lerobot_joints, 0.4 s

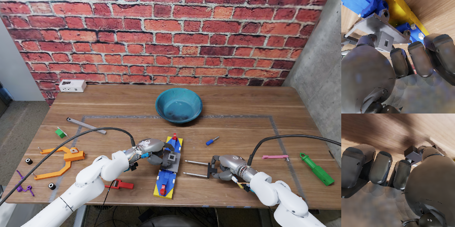R joints -71 -60 -16 -119 -23 -13 8, 461 -170 33, 7 50 -86, -99 12 -1, 19, tips -18 -141 245, -16 -170 246, -3 -137 150, 18 -140 143, 34 -151 127. L joints 48 46 34 -108 25 1 -6, 493 18 75, -7 -58 -81, 99 -15 2, 28, tips -45 147 237, -45 184 237, -19 146 142, 0 150 131, 19 159 122. Camera 41 8 890, 66 1 -75, 2 -100 0
{"right_j1.pos": -71.4, "right_j2.pos": -60.0, "right_j3.pos": -16.1, "right_j4.pos": -119.3, "right_j5.pos": -22.6, "right_j6.pos": -13.0, "right_j7.pos": 7.8, "right_grip.pos": 21, "right_thumb_x.pos": -17.8, "right_thumb_y.pos": -141.3, "right_thumb_z.pos": 245.3, "right_index_x.pos": -15.7, "right_index_y.pos": -169.6, "right_index_z.pos": 245.9, "right_middle_x.pos": -3.4, "right_middle_y.pos": -137.1, "right_middle_z.pos": 150.1, "right_ring_x.pos": 18.2, "right_ring_y.pos": -140.3, "right_ring_z.pos": 142.8, "right_little_x.pos": 34.3, "right_little_y.pos": -151.4, "right_little_z.pos": 126.6, "left_j1.pos": 47.7, "left_j2.pos": 46.0, "left_j3.pos": 34.1, "left_j4.pos": -107.8, "left_j5.pos": 24.9, "left_j6.pos": 1.3, "left_j7.pos": -5.6, "left_grip.pos": 30, "left_thumb_x.pos": -45.1, "left_thumb_y.pos": 147.4, "left_thumb_z.pos": 236.9, "left_index_x.pos": -44.9, "left_index_y.pos": 183.9, "left_index_z.pos": 237.1, "left_middle_x.pos": -19.1, "left_middle_y.pos": 145.8, "left_middle_z.pos": 141.9, "left_ring_x.pos": 0.0, "left_ring_y.pos": 150.1, "left_ring_z.pos": 131.3, "left_little_x.pos": 18.9, "left_little_y.pos": 158.8, "left_little_z.pos": 122.1}

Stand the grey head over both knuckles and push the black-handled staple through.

{"right_j1.pos": -71.4, "right_j2.pos": -60.0, "right_j3.pos": -16.1, "right_j4.pos": -119.3, "right_j5.pos": -22.6, "right_j6.pos": -13.0, "right_j7.pos": 7.8, "right_grip.pos": 0, "right_thumb_x.pos": -17.5, "right_thumb_y.pos": -141.5, "right_thumb_z.pos": 245.2, "right_index_x.pos": -15.6, "right_index_y.pos": -169.3, "right_index_z.pos": 245.8, "right_middle_x.pos": -3.4, "right_middle_y.pos": -137.2, "right_middle_z.pos": 150.0, "right_ring_x.pos": 18.2, "right_ring_y.pos": -140.3, "right_ring_z.pos": 142.8, "right_little_x.pos": 34.2, "right_little_y.pos": -151.5, "right_little_z.pos": 126.6, "left_j1.pos": 47.8, "left_j2.pos": 46.4, "left_j3.pos": 33.6, "left_j4.pos": -105.9, "left_j5.pos": 23.2, "left_j6.pos": -1.1, "left_j7.pos": -4.7, "left_grip.pos": 0, "left_thumb_x.pos": -45.1, "left_thumb_y.pos": 147.4, "left_thumb_z.pos": 236.9, "left_index_x.pos": -44.8, "left_index_y.pos": 183.7, "left_index_z.pos": 237.0, "left_middle_x.pos": -19.1, "left_middle_y.pos": 145.8, "left_middle_z.pos": 141.9, "left_ring_x.pos": 0.0, "left_ring_y.pos": 150.1, "left_ring_z.pos": 131.3, "left_little_x.pos": 18.9, "left_little_y.pos": 158.8, "left_little_z.pos": 122.1}
